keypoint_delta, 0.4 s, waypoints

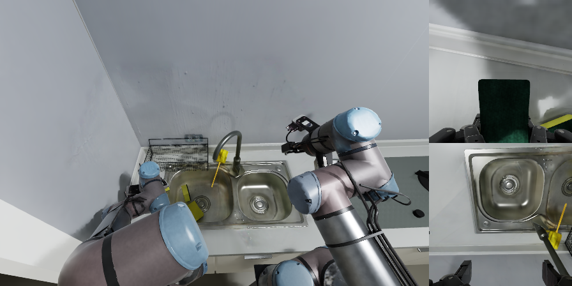R 303 540 437, 0 88 48, -100 0 0, 88. L -343 905 391, -27 96 -6, -21 0 98, 52. Camera 957, -1 75 67, 100 1 0

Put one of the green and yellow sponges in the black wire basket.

L575411598543505489486503572
